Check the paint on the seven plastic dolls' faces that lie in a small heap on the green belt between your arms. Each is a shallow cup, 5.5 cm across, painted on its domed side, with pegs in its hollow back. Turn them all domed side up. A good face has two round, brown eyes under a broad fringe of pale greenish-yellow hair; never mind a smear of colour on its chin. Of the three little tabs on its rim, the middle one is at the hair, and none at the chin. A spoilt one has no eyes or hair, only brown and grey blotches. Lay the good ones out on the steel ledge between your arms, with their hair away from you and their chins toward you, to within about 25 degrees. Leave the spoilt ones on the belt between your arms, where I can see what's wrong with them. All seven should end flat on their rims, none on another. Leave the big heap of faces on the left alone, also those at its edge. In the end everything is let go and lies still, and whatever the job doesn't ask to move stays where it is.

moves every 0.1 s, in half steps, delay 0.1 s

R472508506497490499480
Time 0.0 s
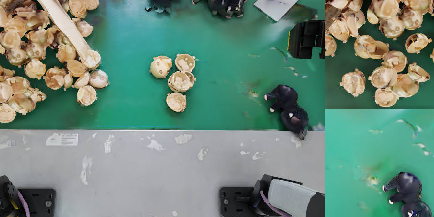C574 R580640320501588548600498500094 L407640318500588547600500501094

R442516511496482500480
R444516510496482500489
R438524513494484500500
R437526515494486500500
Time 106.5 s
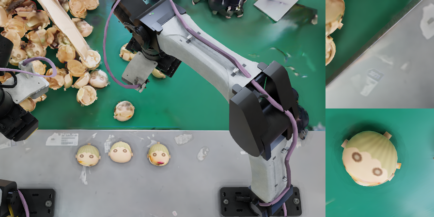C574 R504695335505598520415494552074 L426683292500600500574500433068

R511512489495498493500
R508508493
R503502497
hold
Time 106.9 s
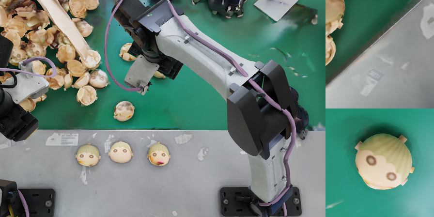C574 R505696334509598518414498551074 L426683292500600500574500433068

hold
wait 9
R499524503
R498550507502498499500
R500574511
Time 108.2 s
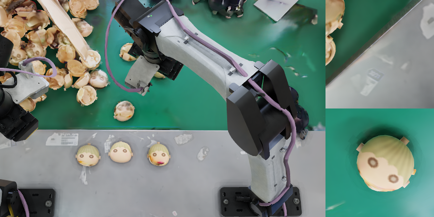C574 R506698333509598517414499551074 L426683292500600500574500433068

R498584518501496497500
R498584524
R503580525
R504562522
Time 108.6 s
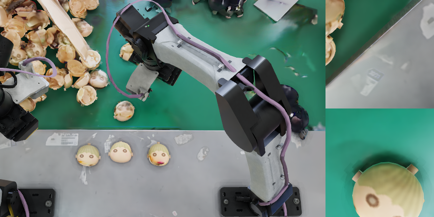C574 R505708334510598517413500550074 L426683292500600500574500433068

R503546520
R505532519
R508526514
R511522511
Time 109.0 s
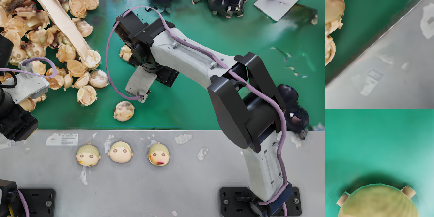C574 R504713335508598518413499549074 L426683292500600500574500433068

R512520508
R514520508
R515520505
R512518504
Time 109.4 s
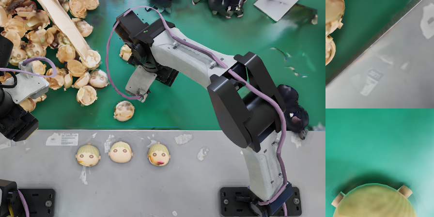C574 R504714336508598519413498549074 L426683292500600500574500433068

R508510503
R501502502502500499466
R499498503502500499466
R500496500500500500481
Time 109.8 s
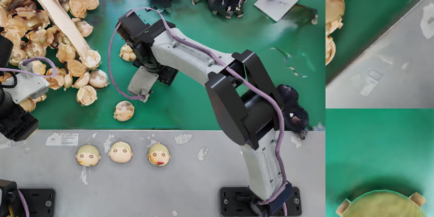C574 R506716336510598518413500549054 L426683292500600500574500433068

R500494500500500500491
R499474498500500500492
R497454497500500500492
R497428497
R494404500
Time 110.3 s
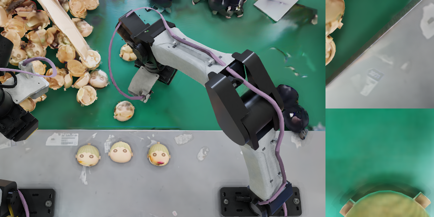C574 R506715336511598517413502549048 L426683292500600500574500433068

R496416500
R499432496
R500450494
R499458496
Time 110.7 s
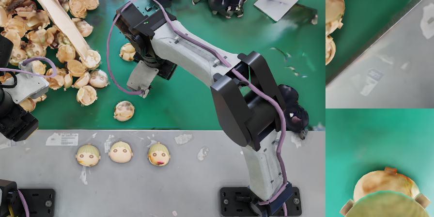C574 R506709336512598516413502549048 L426683292500600500575500433068

R496458500504502505490
R494458502507502506490
R493462503507502506490
R493472505506500504490
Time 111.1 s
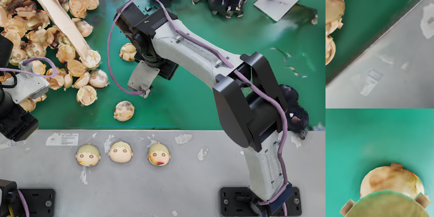C574 R506706336512598516413502549048 L426683292500600500575500433068

R497488503
hold
R501508497
R501508497
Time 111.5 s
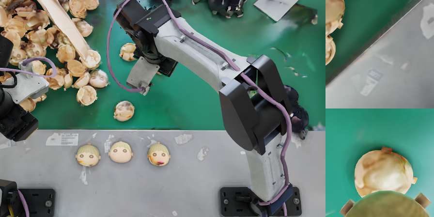C574 R506703336510598519413499550048 L426683292500600500575500433068

R501506497
R501506497
R501506497
R501506497
R501508497
R501506497
R501506497
R501506497
R501506497
R500504500
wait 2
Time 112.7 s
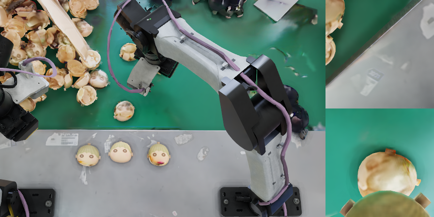C574 R506703336511598518413500550048 L426683292500600500575500433068

hold
R503492486500516504490
R508482471499530509490
R513476456499544513490
R514464446500550517490
R509458443501552521490
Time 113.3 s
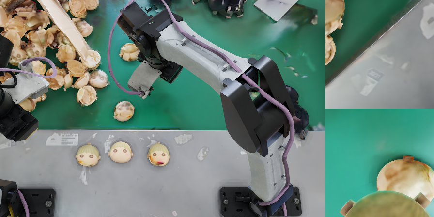C574 R509704332512598516421500561048 L426683292500600500575500433068

R507462440500552523490
R506470438498554522490
R507476440498554522490
R503478441500556523490
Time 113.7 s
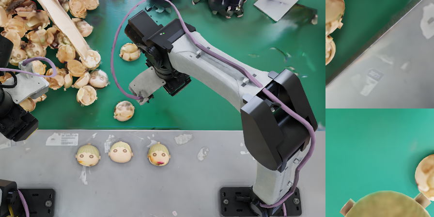C574 R513700323509599514439495579048 L426683292500600500575500433068

R503478441500556523490
R502478444501556525490
R501478446501556525490
R500482444501556525490
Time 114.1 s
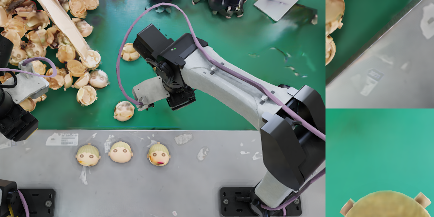C574 R516698314506599512462491592048 L426683292500600500575500433068

R500484444501554525490
R500486444501554525490
R499486447501556525490
R499486447501556525490
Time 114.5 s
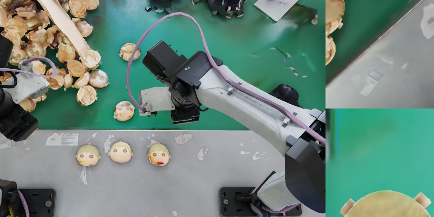C574 R520697305502599512488489599048 L426683292500600500575500433068

R499490447501556525490
R499492447499556526490
R499494447499556526490
R499496447499558526490
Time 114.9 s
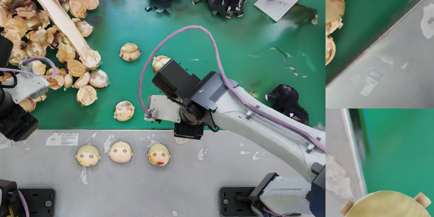C574 R523697295498599512515488598048 L426683292500600500575500433068

R499498447499558526490
R500500449499558526490
R499504451501558525490
R499510453501558525490
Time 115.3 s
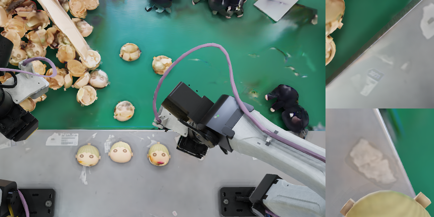C574 R526698286494599514541490591048 L426683292500600500575500433068

R498516456501558525490
R496526467499558526490
R492534479501560525490
R485538495501544521490
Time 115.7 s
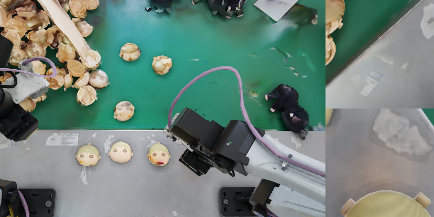C574 R529702277490598515563494577048 L426683292500600500575500433068

R478538504504528518490
R475530514506516515490
R475524514507508512490
R477516513506504511490
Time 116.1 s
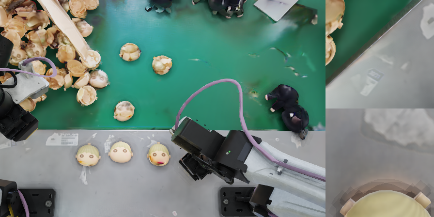C574 R530709275489598516574498567048 L426683292500600500575500433068

R479508512505502509490
R481504512505502509490
R485502510505500507490
R486500508505500507490
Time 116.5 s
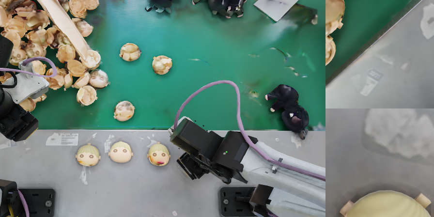C574 R529711276487598517575498566048 L426683292500600500575500433068

R488498507504500505490
R489494506504500505522
R489492506504500505522
R493476503503500503516
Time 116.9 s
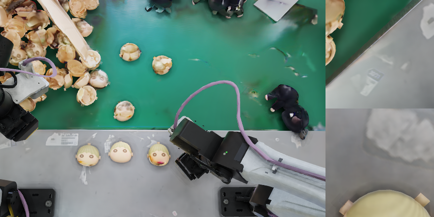C574 R528711276487598517575499566061 L426683292500600500575500433068

R494460502
R494442502
R493432503504500505500
R507414497
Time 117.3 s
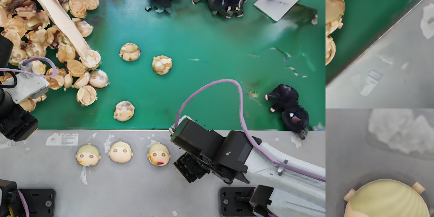C574 R528707276486598517575499566069 L426683292500600500575500433068

R524400489
R536388482
R547388478
R542426480
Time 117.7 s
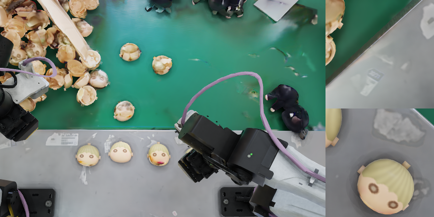C574 R529692275483597520575500566069 L426683292500600500575500433068

R532464484495500493500
R522490490495500493500
R512494498
R503492501
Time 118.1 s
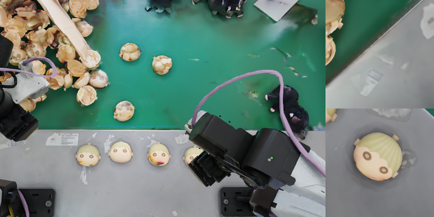C574 R534686273486597518575499566069 L426683292500600500575500433068

R500490504
R497490503
R495490504
R494492502
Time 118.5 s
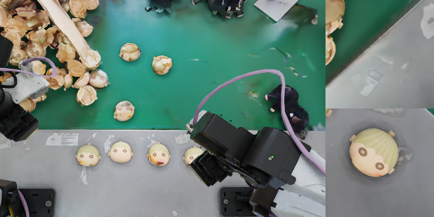C574 R535686273487598518575498566069 L426683292500600500575500433068

R494494502
R496498500
hold
hold
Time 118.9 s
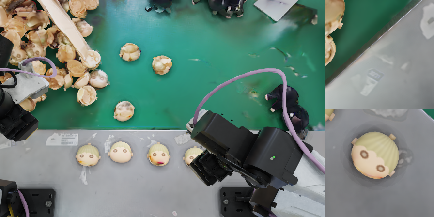C574 R534685273486597518575499566069 L426683292500600500575500433068

hold
hold
hold
hold
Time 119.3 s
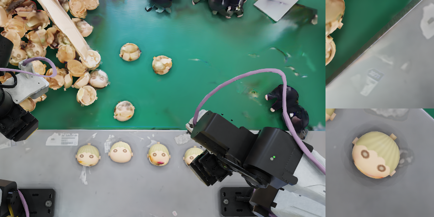C574 R534685273485597518575499566069 L426683292500600500575500433068

hold
hold
hold
hold
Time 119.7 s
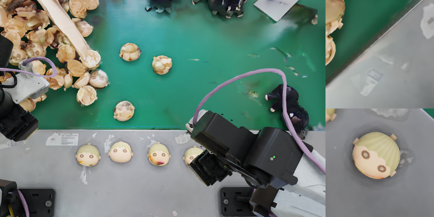C574 R534685273485597518575499566069 L426683292500600500575500433068

hold
hold
hold
hold
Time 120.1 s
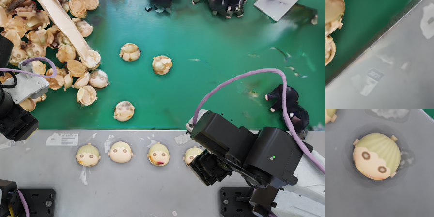C574 R534685273485597518575499566069 L426683292500600500575500433068

done
